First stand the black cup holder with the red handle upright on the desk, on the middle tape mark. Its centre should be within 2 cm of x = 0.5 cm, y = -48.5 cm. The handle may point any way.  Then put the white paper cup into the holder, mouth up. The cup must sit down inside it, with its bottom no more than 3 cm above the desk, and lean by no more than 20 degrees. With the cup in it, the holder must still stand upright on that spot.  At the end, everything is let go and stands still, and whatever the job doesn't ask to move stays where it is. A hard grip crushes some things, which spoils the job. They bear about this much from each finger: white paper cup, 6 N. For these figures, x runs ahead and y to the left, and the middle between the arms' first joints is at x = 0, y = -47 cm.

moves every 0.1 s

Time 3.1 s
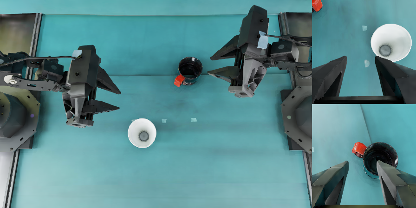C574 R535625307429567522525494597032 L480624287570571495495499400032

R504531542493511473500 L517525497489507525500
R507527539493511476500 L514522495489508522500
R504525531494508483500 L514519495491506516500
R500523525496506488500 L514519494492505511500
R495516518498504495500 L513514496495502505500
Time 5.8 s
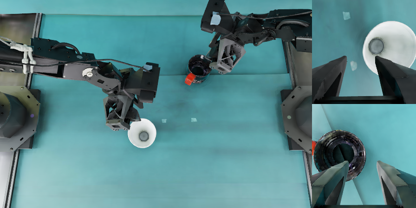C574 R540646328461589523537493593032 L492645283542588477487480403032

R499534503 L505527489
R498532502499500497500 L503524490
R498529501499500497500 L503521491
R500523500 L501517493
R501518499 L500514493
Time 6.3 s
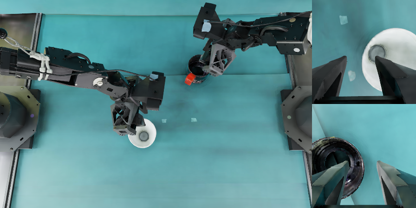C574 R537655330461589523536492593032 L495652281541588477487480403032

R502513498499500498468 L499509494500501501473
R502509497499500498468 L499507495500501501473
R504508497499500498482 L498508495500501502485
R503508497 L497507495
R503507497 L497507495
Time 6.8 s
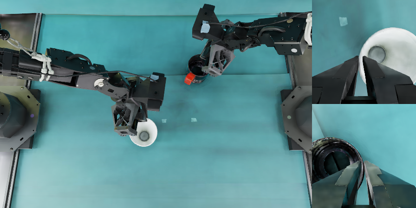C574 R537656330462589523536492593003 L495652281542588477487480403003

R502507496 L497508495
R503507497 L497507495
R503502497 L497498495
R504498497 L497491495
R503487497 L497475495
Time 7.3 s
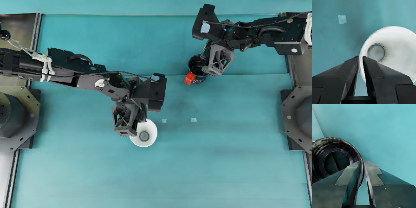C574 R537656330462590523536492593003 L495653280540589476488480403003

R502477498 L499460497
R500471499 L501453499
R498469500 L501454500
R498478500 L501469500
R498487500 L500482500
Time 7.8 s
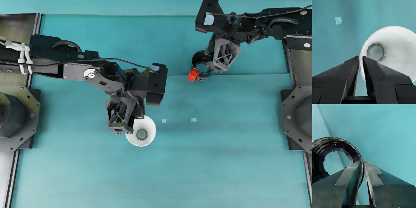C574 R539648329464591521536492593002 L494638280539589476487480403002

R497492500 L501492499
R497494501 L501493499
R498495500 L501494499
R499498500 L501494499
R499498500 L501495500
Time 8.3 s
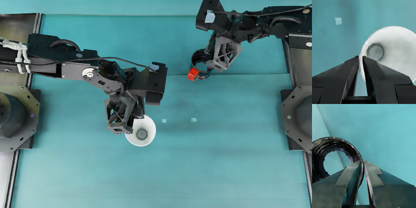C574 R539646330463590522537492593002 L494637280539589476487480403002

L500497500
hold
hold
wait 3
L492495500
L483489501500501499500
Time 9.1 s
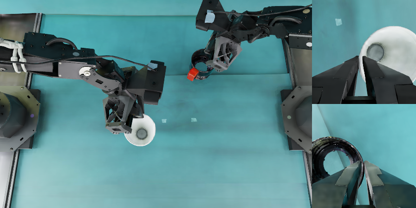C574 R539646329463590522536492593002 L493635280541588476486480403002

R490500489500497501498 L472485502
R480498479500494501498 L465484503500502501500
R465498461501488500498 L466488505
R456499450501485500498 L469491506
R453502443500483499498 L477496506
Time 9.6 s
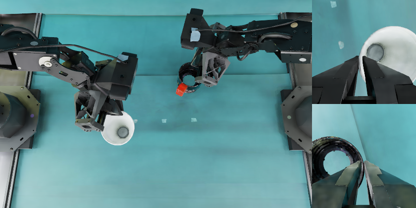C574 R526644315458589517524492597002 L481626280541588475484480403002

R452502443500483499498 L483499505
R455508449500485499498 L490504504
R459514454500486499498 L494506504
R473521469501490499498 L496509503
R483526481501494500498 L496508503
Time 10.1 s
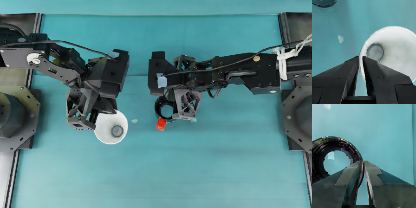C574 R509647295455589508503492600002 L479625280541588475483481403002

R492526494 L497508503
R497522499 L497507504
R501519501 L498507503
R504517500 L498506502
R505514500 L499504501
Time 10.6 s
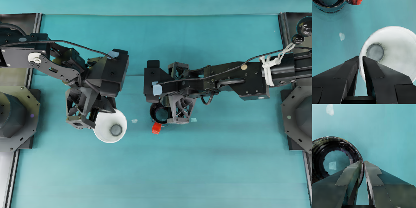C574 R506652294453588508502492600002 L478626281540588476484480403002

R506511501 L500503500
R507511500500500497498
R506509500500500497498
R506510500500500497498
R505507500
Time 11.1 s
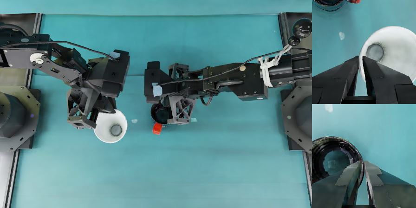C574 R507654294455589508502492600002 L478627281540588475484480403002

R503504500
R502502500
hold
R501502501
hold
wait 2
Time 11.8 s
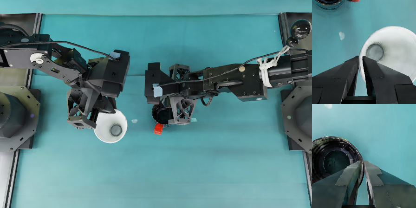C574 R507655294456589508502492600002 L478627281540588475484480403002

R500499501500500500520
R501499500500500500520
R502496500500500500515
R503493500
R506481498
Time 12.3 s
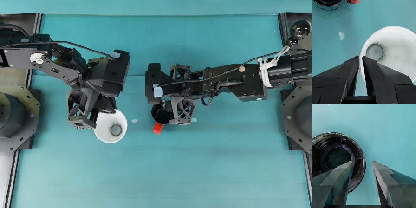C574 R508655294457590508502492600021 L478627281540588475484480403002

R509468498
R524456496
R537450494
R554453493 L509499504
R567463492 L518499508500498500500
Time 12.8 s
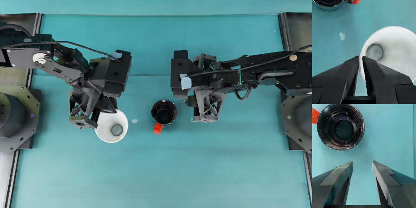C574 R524638292456590508503492600021 L479627281539589475484480403002

R574469492 L532497514499496499500
R575471492 L541495519500494499500
R570475491 L546496520500493500500
R565479492 L547495521500493499500
R554484493 L546496520500494499500
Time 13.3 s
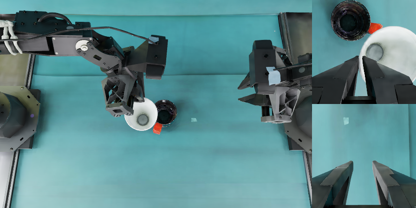C574 R555626289455589509504492600021 L497627289541589478492480402002

R545487495 L545497520500493499500
R531493496 L535502516500495499500
R522496497 L526506512500496499500
R511499498 L515508507
R504501498 L509507504
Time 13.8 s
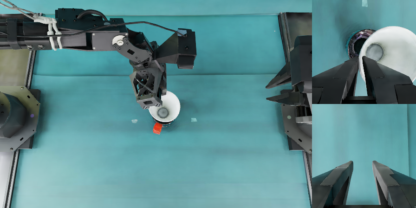C574 R566622288454588509504492600021 L508632294541589480498479402002

R500503499 L504503502
R499503500 L502501501
R499504500
R499503500
R499503500 L499497500
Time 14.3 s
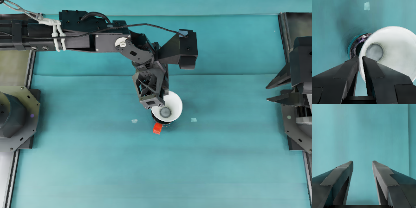C574 R566622288455589509503492600021 L510633294542589481498480402002

L499497500
L499497500
L499497500
L500496500
L500497500
L500497499
L500497499
L500497499
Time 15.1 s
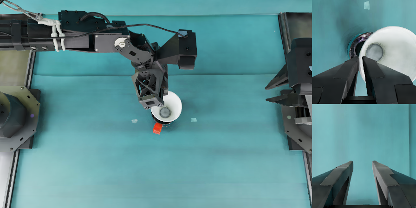C574 R566623288456589509503492600021 L509633294542589481499480402002

hold
hold
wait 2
L499507501
L498517502
L498525502
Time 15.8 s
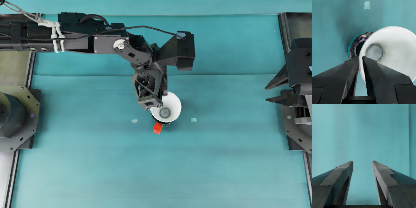C574 R566623288456589509503492600021 L509635294543588481498480402002

L497532503
L498534503
L498535501
L499529501
L498526501
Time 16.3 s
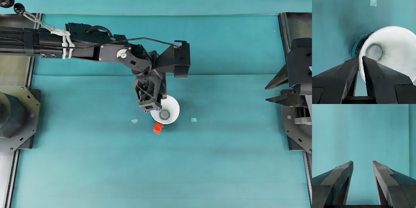C574 R566623288456589509503492600021 L509645295544588481498480402002

L499519500
L498515500
L498513501500500502519
L498512501499500502520
L497508500499500502512
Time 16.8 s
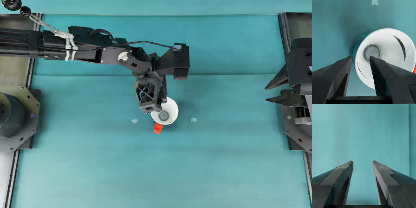C574 R566623288456589509503492600021 L509647295544588481497480402020

L495504501
L491494504
L488480506
L486466507
L486458507
